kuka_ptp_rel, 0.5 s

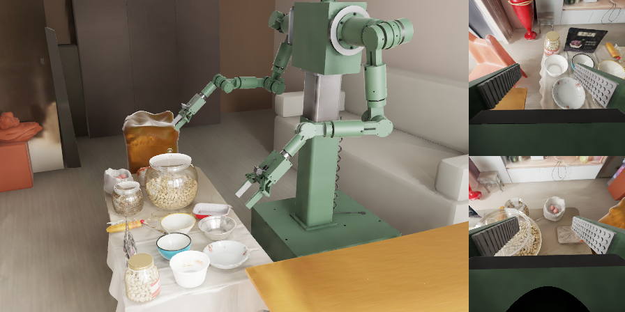R joints 111 -88 74 76 -8 -52 -158, 659 -440 354, 72 -3 -69, -4 -100 0, 85. L joints -79 -90 104 -100 19 44 -21, 610 429 315, 74 2 -68, 2 -100 -1, 85. Torso joints 196. Base. Camera 1095 1685 976, -32 -88 -34, -94 34 0

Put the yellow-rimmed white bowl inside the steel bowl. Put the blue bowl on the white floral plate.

SET_base({forward 21.4, left 12.9, turn_left 0.00})
